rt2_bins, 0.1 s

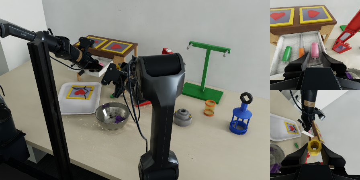R 319 -4 224, 66 74 -14, 49 -28 83, 38. L 390 156 163, 71 -11 -69, -16 -99 -1, 39. Camera -442 -448 706, 75 37 -54, 44 -90 0

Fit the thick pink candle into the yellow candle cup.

0 128 128 128 128 128 128 255 128 128 128 128 128 128 152
